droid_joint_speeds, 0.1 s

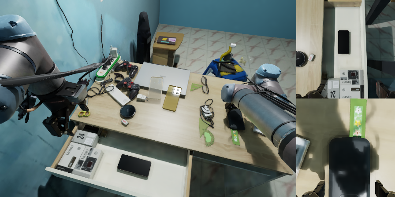R joints -83 -132 -77 -61 90 3, 739 -347 27, 0 0 -100, -9 100 0, 88. L joints -68 -68 -110 -95 84 -66, 355 285 310, 0 -10 -100, -100 2 0, 88. Camera 151 7 762, 61 15 -78, 24 -97 1

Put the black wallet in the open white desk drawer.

[0.00, -0.03, -0.01, 0.04, 0.00, 0.00, 0.00, 0.00, 0.00, 0.00, 0.00, 0.00, 0.00, 0.00]
